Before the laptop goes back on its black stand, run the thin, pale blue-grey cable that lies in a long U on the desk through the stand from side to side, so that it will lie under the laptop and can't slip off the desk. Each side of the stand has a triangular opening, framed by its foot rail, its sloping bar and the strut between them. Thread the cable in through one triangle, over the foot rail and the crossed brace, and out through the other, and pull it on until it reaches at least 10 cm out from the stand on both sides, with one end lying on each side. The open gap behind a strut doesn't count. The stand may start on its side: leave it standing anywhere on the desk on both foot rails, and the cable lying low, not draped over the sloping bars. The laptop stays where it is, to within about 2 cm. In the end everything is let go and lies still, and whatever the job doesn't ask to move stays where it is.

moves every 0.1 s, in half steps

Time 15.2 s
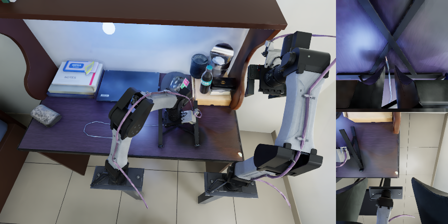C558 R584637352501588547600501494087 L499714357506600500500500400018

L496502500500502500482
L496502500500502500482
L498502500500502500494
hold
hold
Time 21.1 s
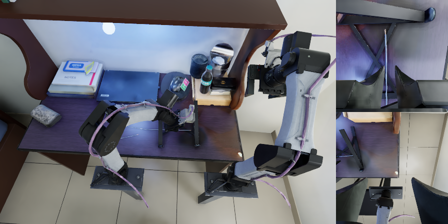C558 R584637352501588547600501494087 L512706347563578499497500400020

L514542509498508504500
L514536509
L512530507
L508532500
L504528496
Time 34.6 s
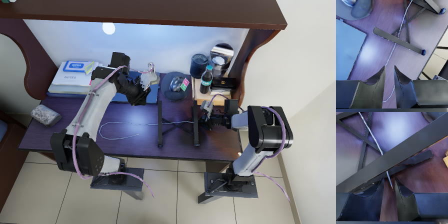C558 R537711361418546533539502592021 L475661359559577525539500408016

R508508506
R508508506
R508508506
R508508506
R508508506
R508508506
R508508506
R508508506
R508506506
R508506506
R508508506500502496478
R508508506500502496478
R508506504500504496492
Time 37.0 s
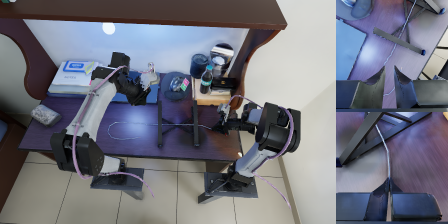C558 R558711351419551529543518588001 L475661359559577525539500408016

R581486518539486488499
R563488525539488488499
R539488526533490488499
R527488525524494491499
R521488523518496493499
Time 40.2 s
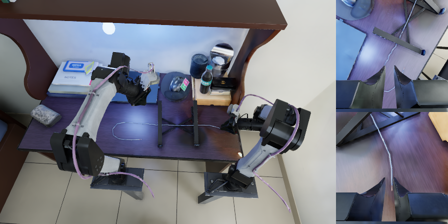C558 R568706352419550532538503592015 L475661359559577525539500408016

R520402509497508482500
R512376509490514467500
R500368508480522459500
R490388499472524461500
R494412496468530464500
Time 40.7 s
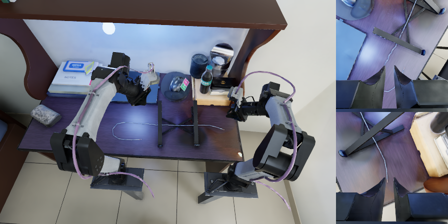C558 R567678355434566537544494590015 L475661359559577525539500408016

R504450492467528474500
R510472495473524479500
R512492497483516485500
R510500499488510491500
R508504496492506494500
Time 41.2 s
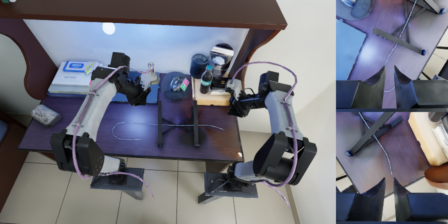C558 R567672354444575535553500585015 L475661359559577525539500408016

R504502500496502496500
hold
hold
hold
hold
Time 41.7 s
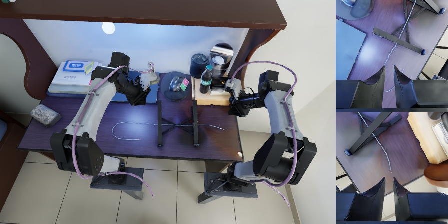C558 R568672354446577535554500584015 L475661359559577525539500408016

hold
hold
hold
L494512494500504502506
L489524487500508504506
L476556469499516510500
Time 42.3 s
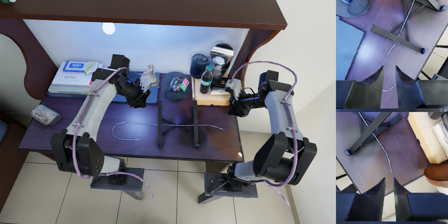C558 R568672354446577534554500584015 L474665357558578522539498408021

L466578456499526514500
L457600446501534520500
L453608444503540522500
L449612443507542524500
L446610449509542524500
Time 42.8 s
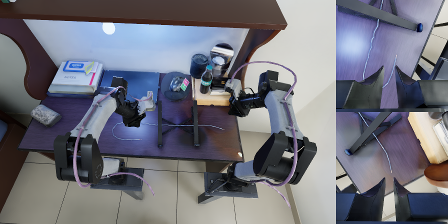C558 R568672354446577534554500584015 L466687343552585507521495402021

L450594459509540522500
L456580468509536520500
L467554482509528516500
L475536489507522512500
L484518501508514508500
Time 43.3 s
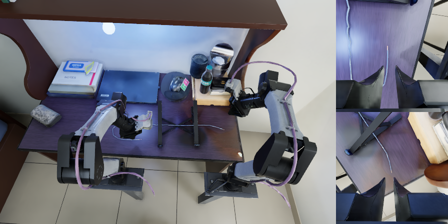C558 R568672354446577534554501584015 L459700335545589499505496400021

L488508507508510506500
L492504508506506504500
L494502508506504504500
L494502508504504504500
L494502508504504504500
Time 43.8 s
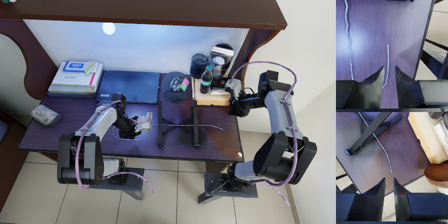C558 R568672354446577534554501584015 L459701336544590499503498400021

L496502506
L498500504
hold
hold
hold
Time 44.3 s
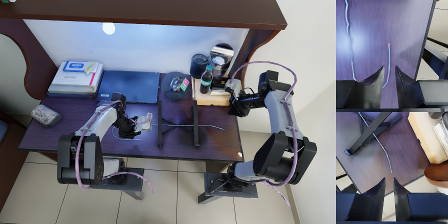C558 R568672354446577534554501584015 L458701336543590500502499400021

L500514502
L498528502
L496542496
L497550488494502500500
L497546490494502500500
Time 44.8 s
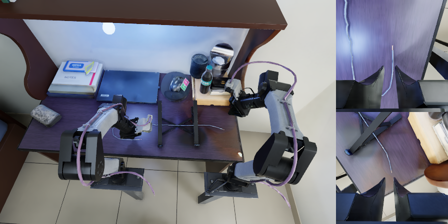C558 R568672354446577534554501584015 L458707338543590502501502400021

L497542490494502500500
L499534490494500500500
L499530488494500500500
L499522490
L499514490
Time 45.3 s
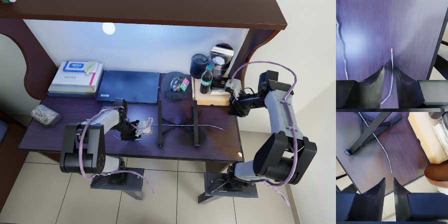C558 R568672354446577534554501584015 L458712338543590501500501400021

L499508490
L498506492
L498508492
L498508492
L500506492
L500506492
L500506494
L500506494
L500504494
L500506494
L500506494
L500506492
L500506492
L500504494
L500506492496498500479
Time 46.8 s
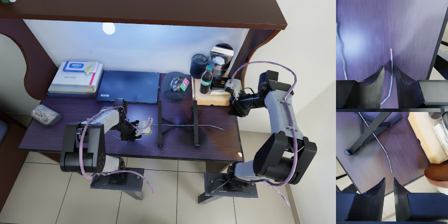C558 R568672354446577534554501584015 L458712337543590500500500400015

L500506494496498500479
L498502498500500502491
hold
L498504502
L498504502
L490492501
L480480501
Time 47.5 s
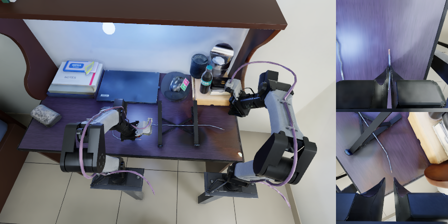C558 R568672354446577534554501584015 L457712336544590499501498400001

L460478502
L445474511506502502500
L433476525512506501500
L426480530514508501500
L443492527514512503500
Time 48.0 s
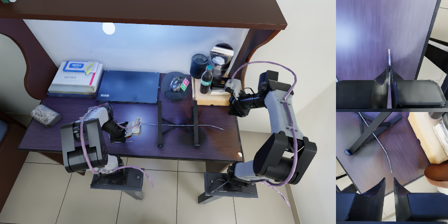C558 R568672354446577534554501584015 L445712333544590497506494400001

L459498526514514503500
L477496523512512503500
L487492523510508502500
L489490519508506504518
L491490520506504504518
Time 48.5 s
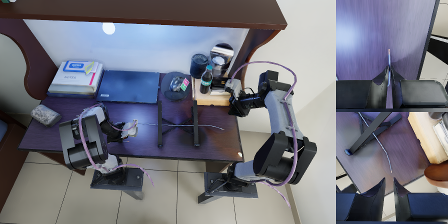C558 R568672354446577534554501584015 L443712333545589497502496400011

L491490520506502504513
L491492522506502504500
L491492518506502504500
L495492514
L500478508
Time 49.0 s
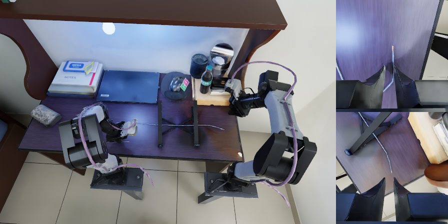C558 R568672354446577534554501584015 L441712335543590499501498400017

L500466506
L501430512
L501400520
L502378540508498500500
L503370552508498500500
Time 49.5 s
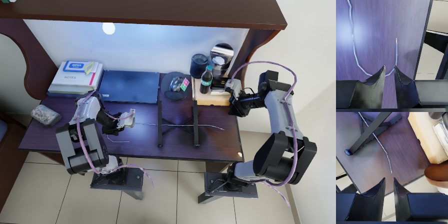C558 R568672354446577534554501584015 L440694339543590498500498400017

L508386546
L508406540
L511440523
L511462515496496496500
L512482503496496496500
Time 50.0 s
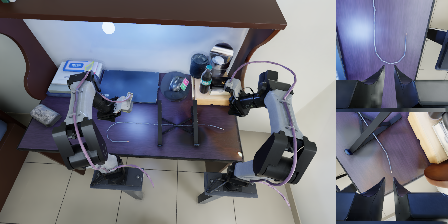C558 R568672354446577534554501584015 L440678347541591502500502400018

L510492499496498496500
L510496495494498496500
L510496497494498496500
L510498497496498496500
L510498495
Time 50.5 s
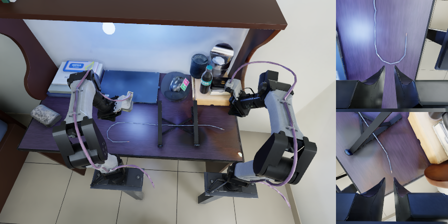C558 R568672354446577534554501584015 L440678347541591501500501400018

L510498495
L508498496
L506498498
hold
hold
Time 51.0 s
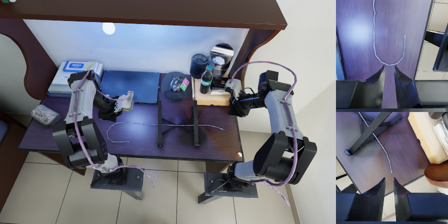C558 R568672354446577534554501584015 L441677347543590500501499400018

hold
hold
hold
hold
hold
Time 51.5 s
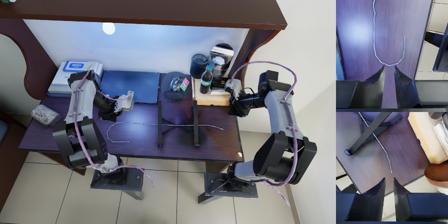C558 R568672354446577534554501584015 L441677347543590500501499400018

hold
hold
hold
hold
hold
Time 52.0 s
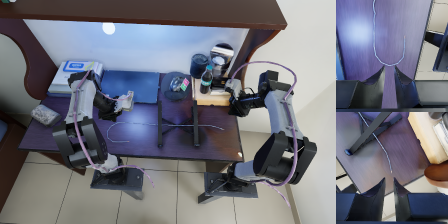C558 R568672354446577534554501584015 L441677347543590500501499400018

hold
hold
hold
hold
hold
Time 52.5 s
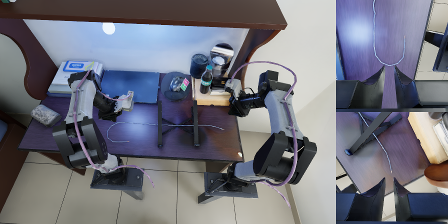C558 R568672354446577534554501584015 L441677347543590500501499400018

done
